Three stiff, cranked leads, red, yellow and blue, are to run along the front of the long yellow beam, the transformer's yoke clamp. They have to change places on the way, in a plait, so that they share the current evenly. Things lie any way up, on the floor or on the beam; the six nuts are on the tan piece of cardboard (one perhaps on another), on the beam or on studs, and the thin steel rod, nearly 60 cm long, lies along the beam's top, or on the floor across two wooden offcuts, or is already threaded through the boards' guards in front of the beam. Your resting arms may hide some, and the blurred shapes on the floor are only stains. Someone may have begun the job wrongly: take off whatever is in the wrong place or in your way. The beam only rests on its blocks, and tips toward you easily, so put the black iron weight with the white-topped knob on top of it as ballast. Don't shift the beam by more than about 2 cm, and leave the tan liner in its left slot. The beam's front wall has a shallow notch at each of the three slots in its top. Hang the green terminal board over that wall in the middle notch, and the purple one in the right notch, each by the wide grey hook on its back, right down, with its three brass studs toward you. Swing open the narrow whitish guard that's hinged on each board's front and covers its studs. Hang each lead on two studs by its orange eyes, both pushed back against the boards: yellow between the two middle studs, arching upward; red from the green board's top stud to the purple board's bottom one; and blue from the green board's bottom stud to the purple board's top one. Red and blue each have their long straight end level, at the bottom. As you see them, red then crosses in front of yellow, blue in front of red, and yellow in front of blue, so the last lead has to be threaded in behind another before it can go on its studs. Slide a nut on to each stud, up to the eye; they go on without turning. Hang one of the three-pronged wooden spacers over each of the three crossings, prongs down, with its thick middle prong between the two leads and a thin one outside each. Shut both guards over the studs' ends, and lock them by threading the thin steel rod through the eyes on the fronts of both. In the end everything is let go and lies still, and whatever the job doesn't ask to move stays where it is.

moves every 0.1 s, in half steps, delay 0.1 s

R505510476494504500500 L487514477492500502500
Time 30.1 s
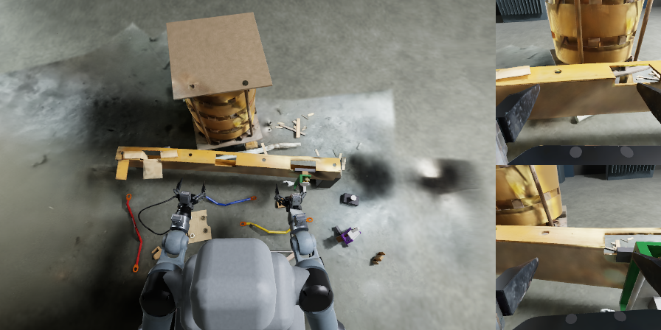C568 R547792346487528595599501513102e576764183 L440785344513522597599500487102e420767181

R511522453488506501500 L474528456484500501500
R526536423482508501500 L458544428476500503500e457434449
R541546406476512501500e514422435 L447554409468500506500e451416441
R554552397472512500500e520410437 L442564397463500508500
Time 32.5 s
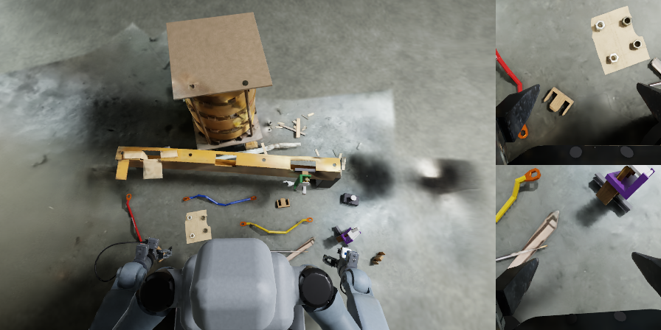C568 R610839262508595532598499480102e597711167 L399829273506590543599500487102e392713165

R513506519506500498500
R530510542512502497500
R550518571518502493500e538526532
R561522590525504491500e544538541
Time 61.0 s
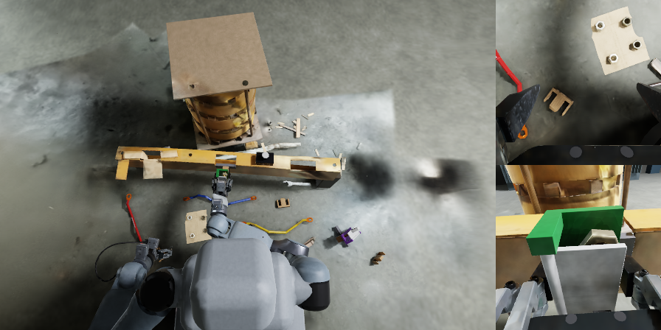C568 R471808366504525597600500496054e553787258 L399829273506590543599499488102e391712165

R498510500
R498506500
R498506500
R498506500
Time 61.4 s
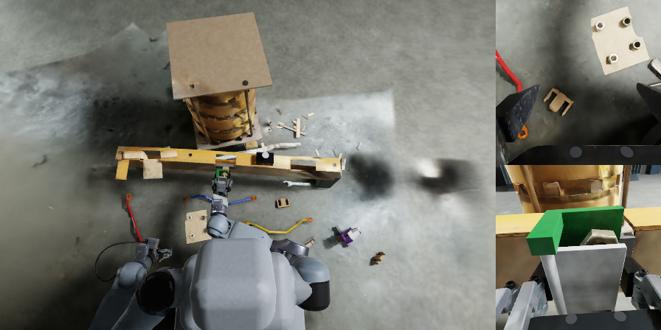C568 R471808366504524597600500496054e553787258 L399829273506590543599499488102e391712165

R498506500
R498506500
R498506500
R498506500
R498506500
R498506500
R498506500
R498506500
R498506500
R498506500
R500502502498498500520
R500500502498498500520
R502498502500500500515
hold
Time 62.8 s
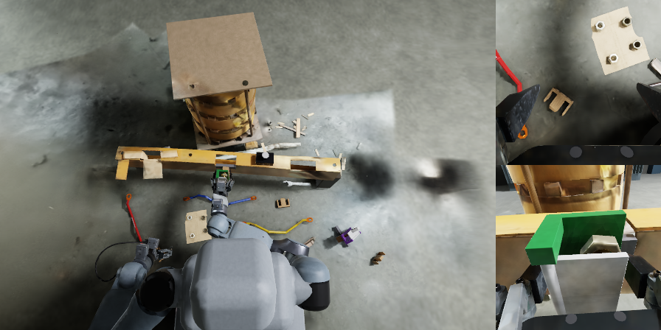C568 R470808367503524597600500497070e553787258 L399829273506590543599499488102e391712165

R502504498
hold
R501500486
R502496472
R497492452
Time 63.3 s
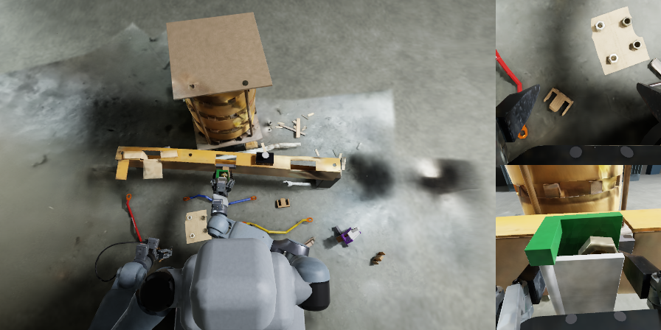C568 R471808366504524597600500496072e553787258 L399829273506590543599499488102e391712165

R497490442
R495494454
R497500478e502502492 Le498500502
R501500488e500502492
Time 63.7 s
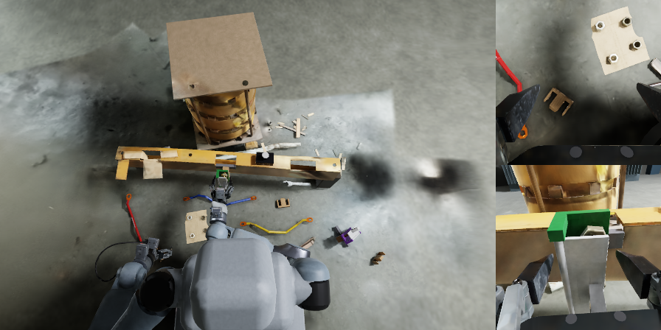C568 R470805357503524597600500496072e555788254 L399829273506590543599500488102e391712165

R501500490e504498506 Le500502500
R499498478498486500500
R496492466500472500500
R498490462500466500500
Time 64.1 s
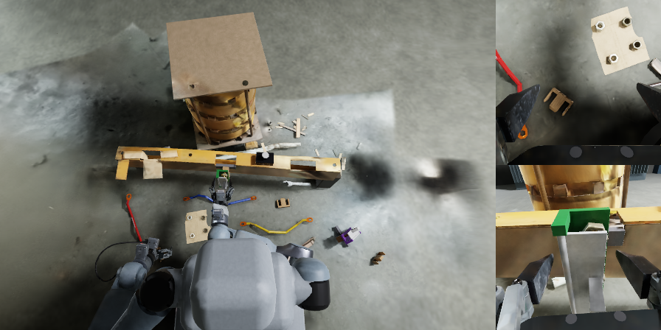C568 R470805354497524597600500503072e560787254 L399829273506590543599500487102e391712165

R492490461498462500500
R528494474494476502500
R557496485488492501500
R591500485480500501500
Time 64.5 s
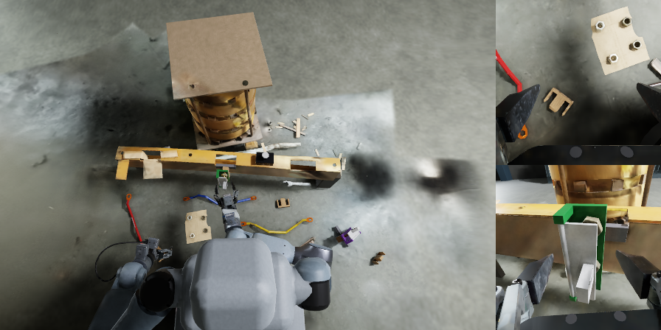C568 R473805348478528594597500523072e580782254 L399829273506590543599500487102e391712165

R615504481476502503500
R631506477472504500500
R632506475470504500500
R631502477472506500500
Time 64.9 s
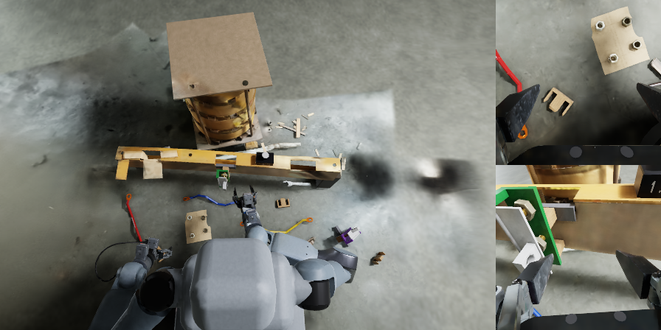C568 R497808344480546587598505521072e600771249 L399829273506590543599499488102e391712165

R633506478472508496500
R632510475470510496500
R632514475468512496500
R634516476470516496500
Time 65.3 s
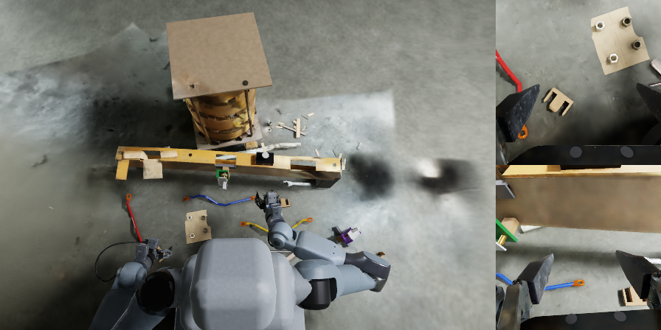C568 R525812338486565575599507513072e619752244 L399829273506590543599499488102e391712165

R634516476470518496500
R632522471468518494500
R634522474470520494500
R634530472470522494500
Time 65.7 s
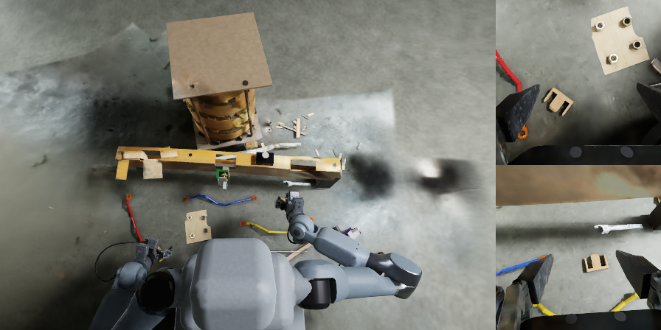C568 R552817331496581558600506498072e630730241 L399829273506590543599499488102e391712165

R638532470468524494500
R636536466468526494500
R638536468470530494500
R632540463472532496500
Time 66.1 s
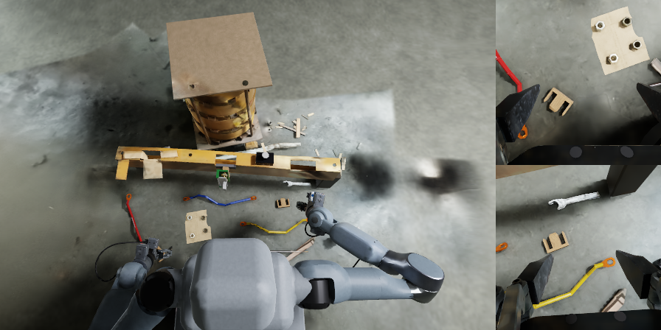C568 R579824324507593537598501479072e634713240 L399829273506590543599499488102e391712165

R634542464472532496500
R633546457474536499500
R633546457476538501500
R631550449478540503500
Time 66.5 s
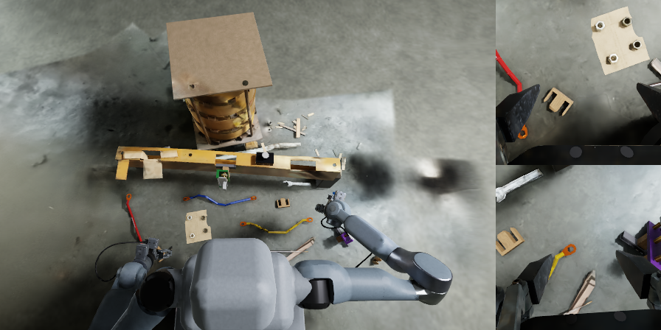C568 R604833315513598516590495457072e635706240 L399829273506590543599499488102e391712165

R629554445482544505500
R626558437486546507500
R622562433489548509500
R608558432493546510500
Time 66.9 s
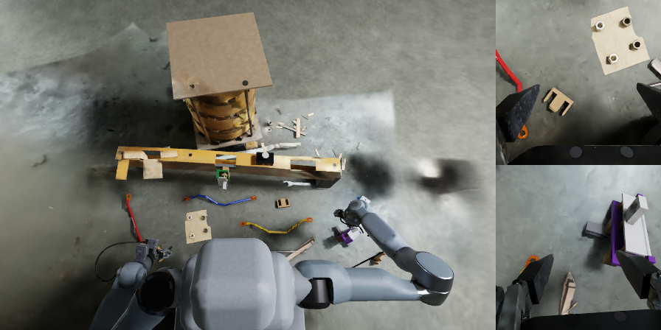C568 R625842306510599502575494435072e635704240 L399829273506590543599499488102e391712165

R594552437497542510500
R565540450501532510500
R548530459502524506500
R522516473500512504500
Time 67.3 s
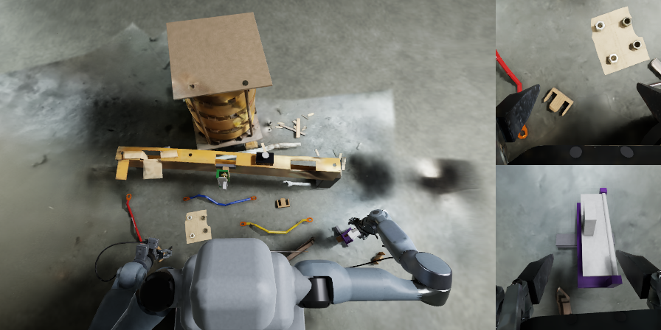C568 R643853295501600500552500415072e635704240 L399829273506590543599499488102e391712165

R509506486
R498502496
R498502496
R498502496
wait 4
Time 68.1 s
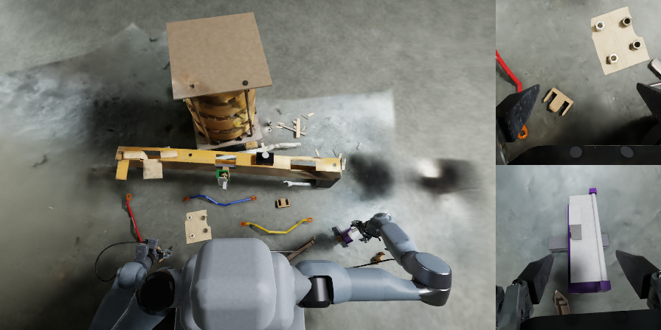C568 R645854293499600500549500413072e635705240 L399829273506590543599499488102e391712165

R498530500
R498558498
R494572500500500498500
R502568502
R502554504
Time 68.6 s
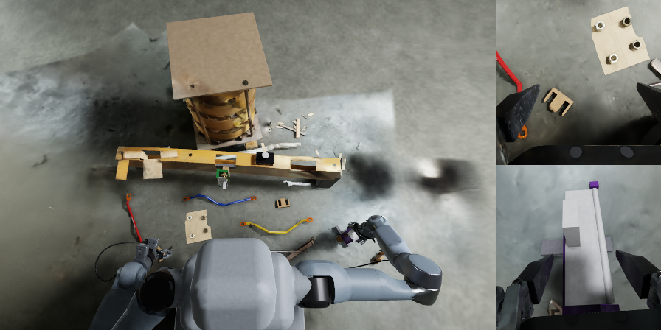C568 R644866292500600499550499413072e634715239 L399829273506590543599499488102e391712165

R504538504
R506532506
R502534504
R502520504502500500467
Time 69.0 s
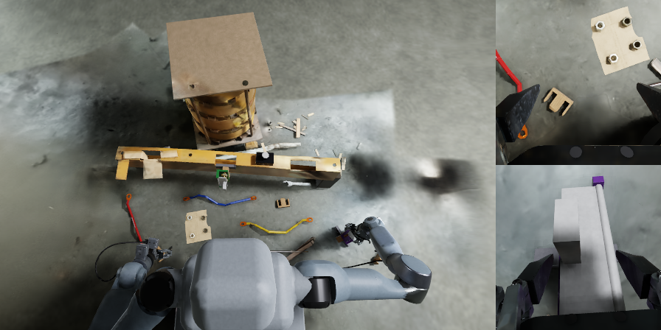C568 R644875292500600499549499413072e632724239 L399829273506590543599499488102e391712165

R502504504502500500467
R506498504500500498477
R504498504500500498487
R504498504500500498487
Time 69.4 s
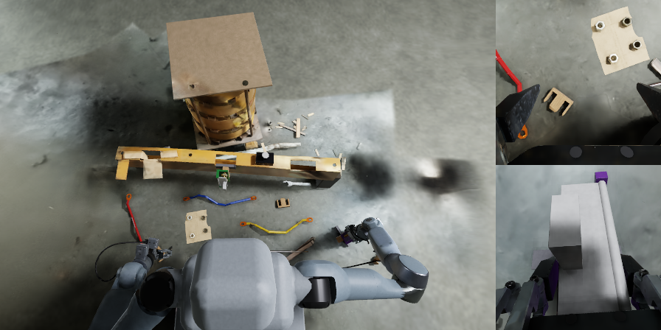C568 R644876292500600500549500413054e632726239 L399829273506590543599499488102e391712165

R504498504500500498487
R504498504
R502498504
hold
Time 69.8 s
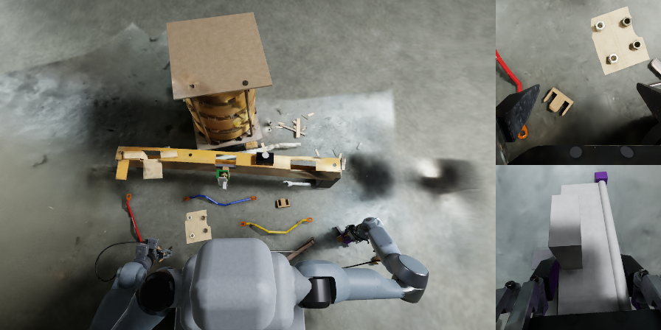C568 R645876292501600500549499413054e632726239 L399829273506590543599499488102e391712165

hold
R500484502
R498470500
R502462498
R502462496
R500478496
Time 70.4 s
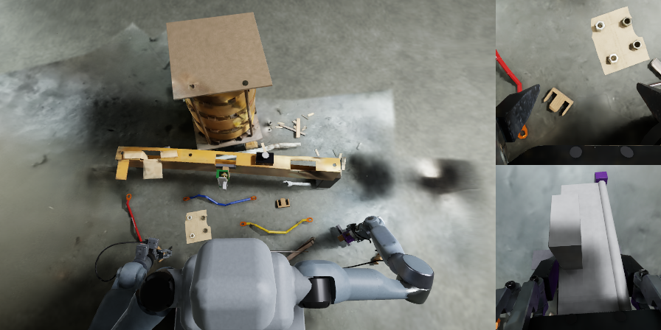C568 R645871293501600500549500413054e633722239 L399829273506590543599499488102e391712165

R500492496
R498500494
R500500496
R502500496
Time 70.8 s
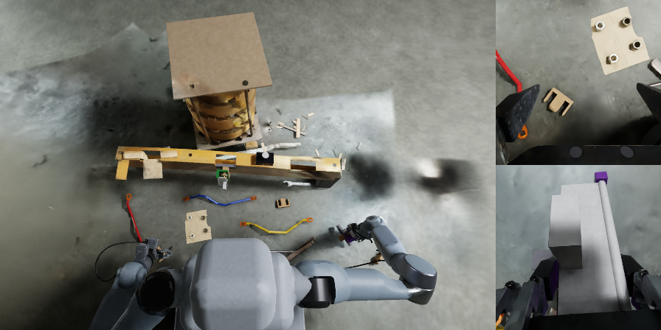C568 R644869293501600500549499413054e634718239 L399829273506590543599499488102e391712165

R502500496
R502500496
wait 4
R502500496508492494490
R502502492515484489490
R493504478519474483490
R487504473525466479490
R482504463527462480490
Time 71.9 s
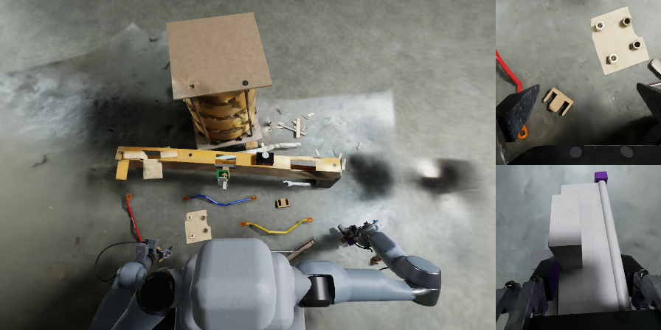C568 R647868293512598515561505421054e634713238 L399829273506590543599499488102e391712165

R480504457527460480490
R479504455529460482490
R480504457529460484490
R482508461529458486490
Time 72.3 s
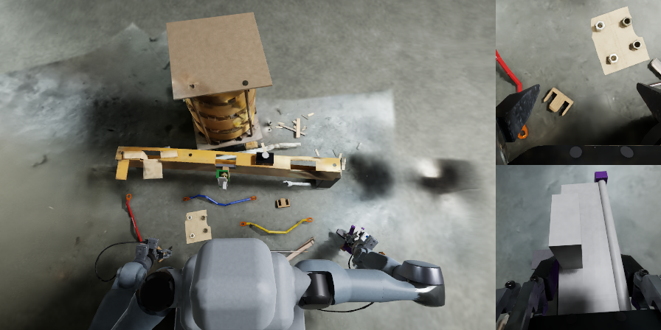C568 R645867288519589542582509444054e635711237 L399829273506590543599499488102e391712165

R486510467529458486490
R495512482531460484490
R496514496531462484490
R501518510529468484490
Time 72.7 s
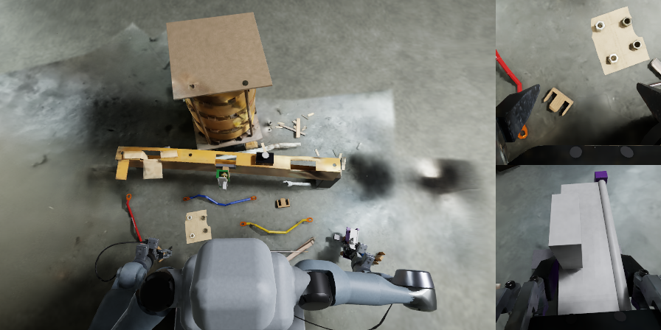C568 R641868285511574566596509474054e633721231 L399829273506590543599499488102e391712165

R509520521527472484490e464582426
R513516525521480485490e460570422
R523510517517492487490
R519500513510498493490
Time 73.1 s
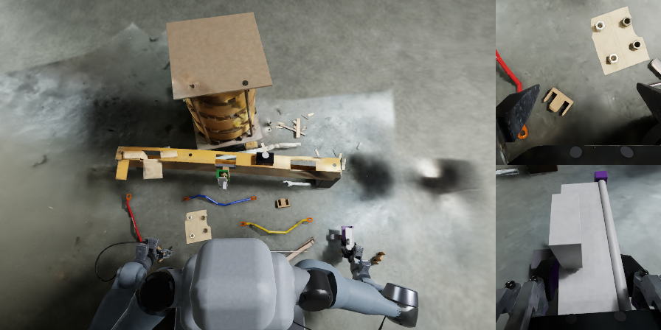C568 R641872288503561579600502495054e627735220 L399829273506590543599499488102e391712165

R506500506
hold
R496500502
R496500504
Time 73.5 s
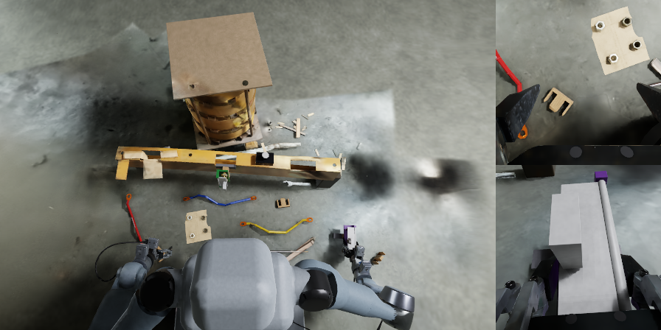C568 R643872289504559580600500495054e625738217 L399829273506590543599499488102e391712165

R496500504
R496498504
R498498504
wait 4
R500506500
R500512500
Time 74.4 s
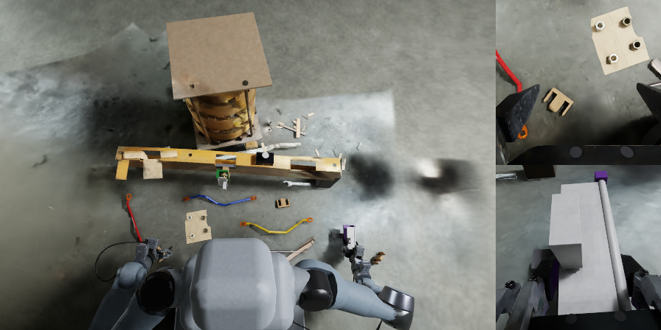C568 R642872290504559581600500495054e624739217 L399829273506590543599499488102e391712165

R500516498
R500512498e483516475
R500510498e482516469
R508508496
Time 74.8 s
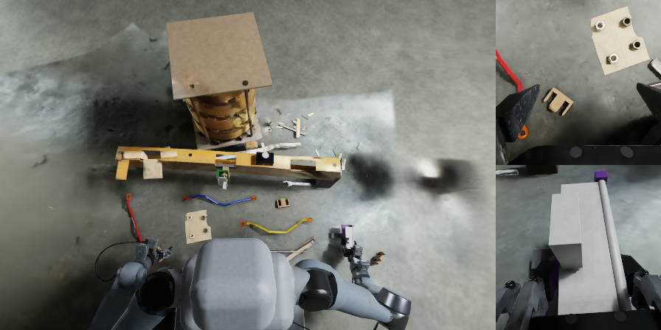C568 R641875290503559581600500496054e622742215 L399829273506590543599499488102e391712165

R510506495
R504504496
hold
hold
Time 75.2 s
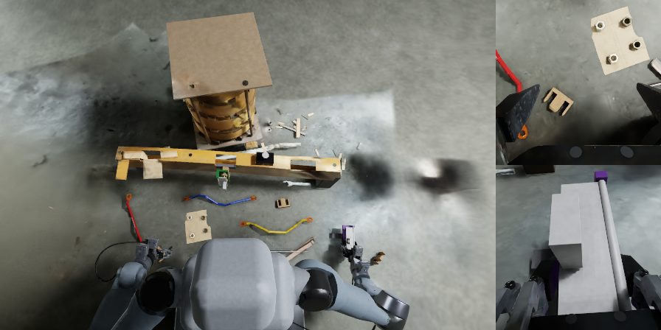C568 R642875290504559581600500495054e621743213 L399829273506590543599499488102e391712165

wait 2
R500502498500500500526
R500502498500500500526
R500502498500500500520
R498502498498500500506
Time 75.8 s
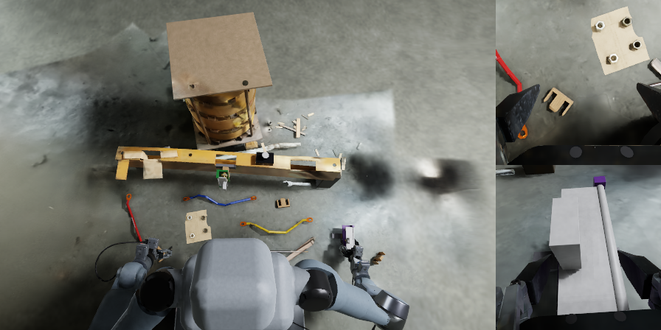C568 R642875290504558581600500495074e621743213 L399829273506590543599499488102e391712165

hold
hold
R500502496
R502500496
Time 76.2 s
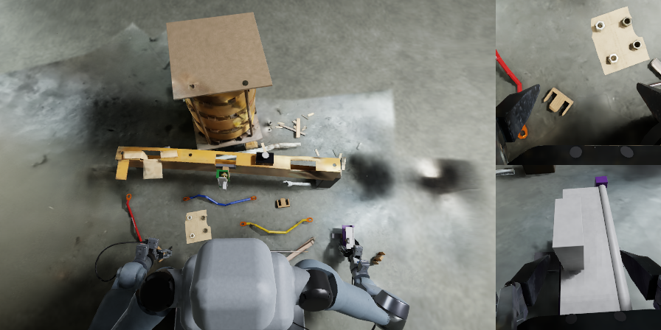C568 R642875290504559581600500495079e621743213 L399829273506590543599499488102e391712165

hold
hold
hold
R498490494490500501500
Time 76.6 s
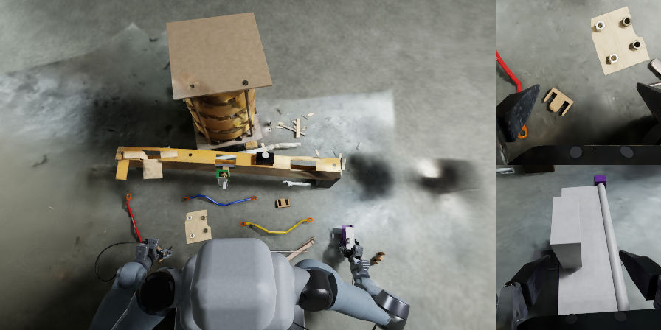C568 R642875290504559581600500495079e622741214 L399829273506590543599499488102e391712165

R499480488478500503500
R496476498464498502500
R488480505454498503500e547396553
R483478517452498505500e539406562
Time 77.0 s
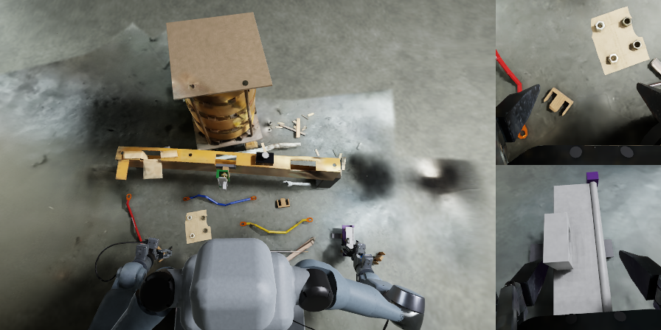C568 R644873287505575566600499495079e629728219 L399829273506590543599499488102e391712165

R485480521452498505500
R489484525452498503500
R492484532452500503500
R496484538458500504500
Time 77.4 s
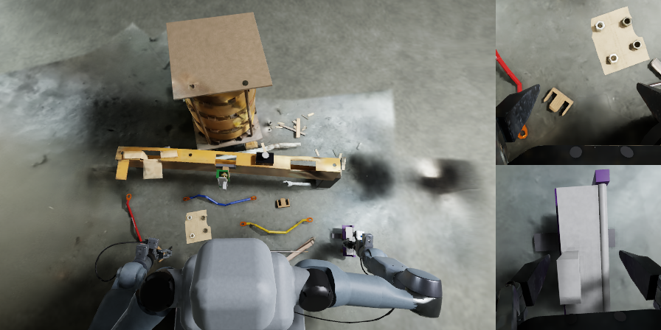C568 R643872287502595531600499495079e634715231 L399829273506590543599499488102e391712165

R500486542462498502500
R500492536470500500500
R498494536480502503500
R501496524492502502500
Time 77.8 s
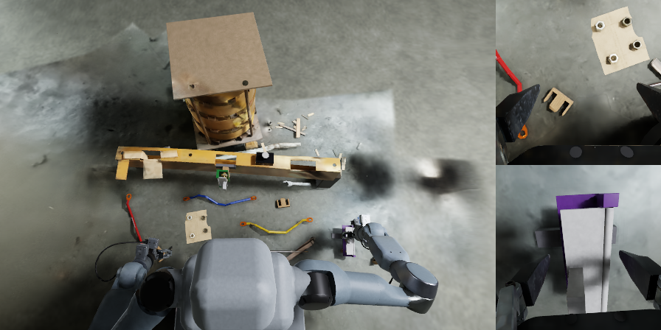C568 R642870290501600503600499497079e633720233 L399829273506590543599499488102e391712165

R501500516
R498502504
R498502504
R498502504
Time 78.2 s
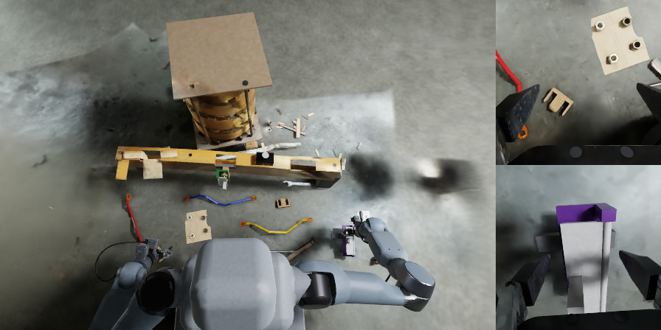C568 R642870292501600501600499496079e632724234 L399829273506590543599499488102e391712165

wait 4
R500508502496500500500
R502516504494500500500
R500522508
R504524504
R502528498e495514518
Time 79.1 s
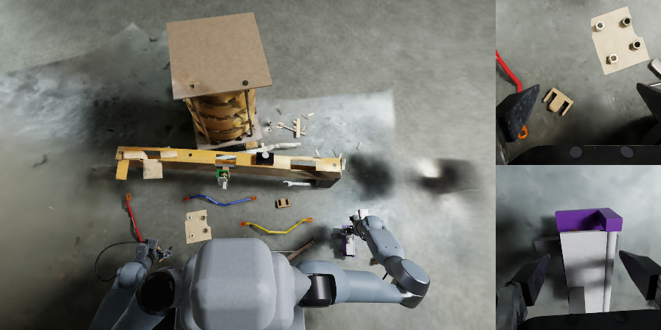C568 R642873293501600499600499496079e631728235 L399829273506590543599499488102e391712165

R502528498e497512520
R504514498498500500461
R502504500500500500461
R502500500500500500472
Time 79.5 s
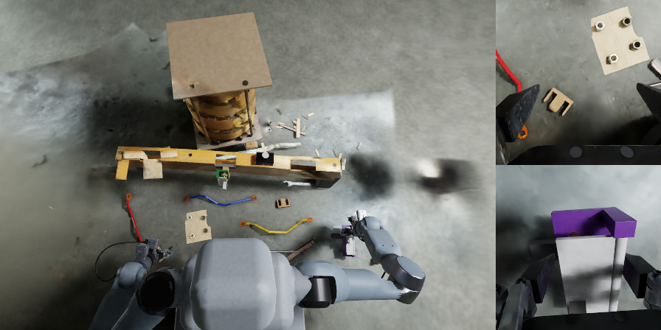C568 R642877293500600498600500496061e630730238 L399829273506590543599499488102e391712165

R502500500500500500487
R502500500500500500487
R502500500500500498487
hold
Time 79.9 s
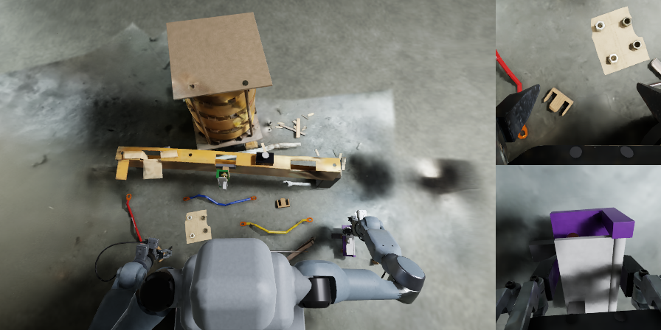C568 R642877293500600498600500496054e630730238 L399829273506590543599499488102e391712165

hold
hold
hold
R500484498
R500470500
